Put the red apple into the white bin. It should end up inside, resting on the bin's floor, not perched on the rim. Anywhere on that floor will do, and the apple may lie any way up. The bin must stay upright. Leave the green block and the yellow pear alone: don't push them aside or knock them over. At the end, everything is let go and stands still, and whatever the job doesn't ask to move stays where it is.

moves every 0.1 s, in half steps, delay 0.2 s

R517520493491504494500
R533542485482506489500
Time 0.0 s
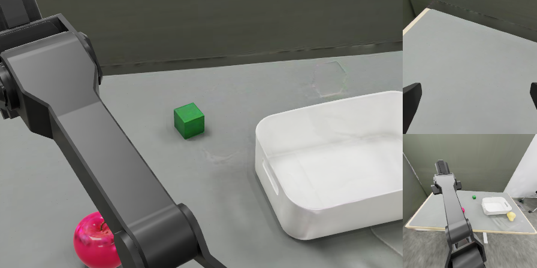C542 R443615397455560567583499556086

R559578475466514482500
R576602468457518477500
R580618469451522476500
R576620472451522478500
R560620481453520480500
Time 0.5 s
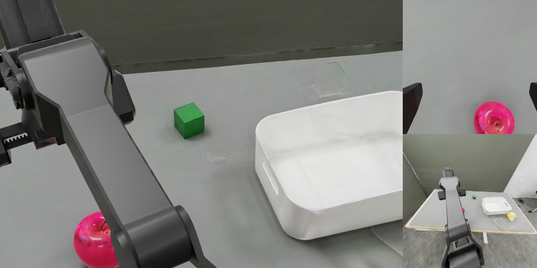C542 R458634390473583550589501545086

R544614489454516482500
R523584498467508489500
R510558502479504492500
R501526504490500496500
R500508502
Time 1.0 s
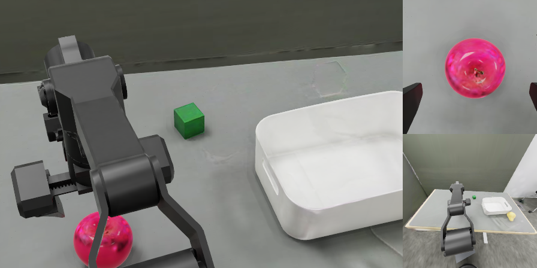C542 R467658388490597522594502534086

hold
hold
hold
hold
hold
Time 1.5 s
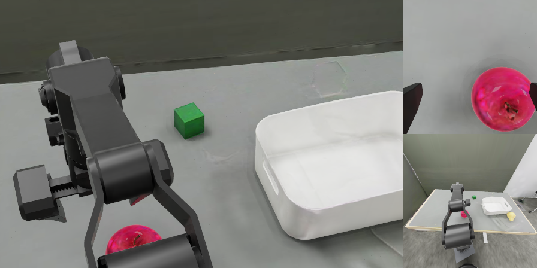C542 R467659388490597521594502534086

R518506489500506500500
R536510478500512500500
R554518468500518500500
R559524463500520500500
R542546481500516500500
R518562501500508500500
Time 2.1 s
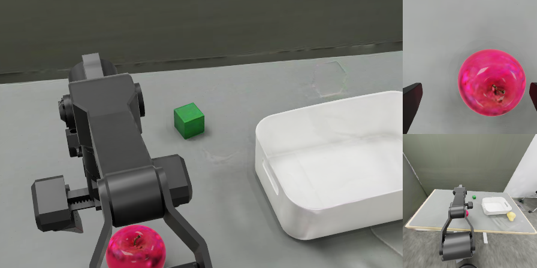C542 R477662382493597521597502524086

R502558511
R500544510
R501534508
R501532508
R499530508
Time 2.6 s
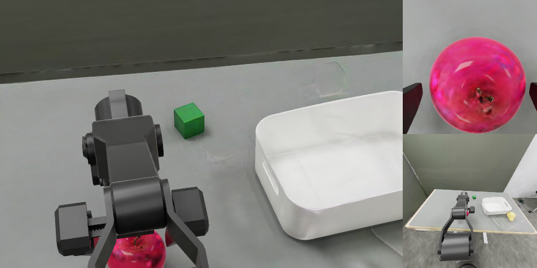C542 R479675383494597522598502520086

R499528506
R499516504502500500460
R500506502500500500460
R502500500500500500460
R500502498500500500460
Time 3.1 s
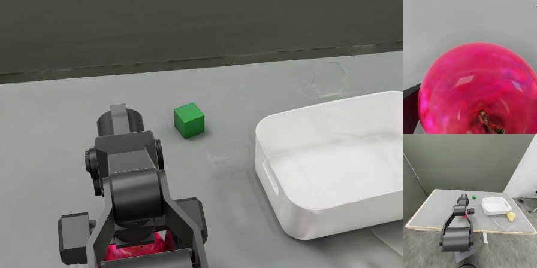C542 R478680385493597522598502520076

R500502498500500500460
R500502500500500500460
R502502500
R500500500
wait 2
R502478500
R502454500
R516416513502508500490
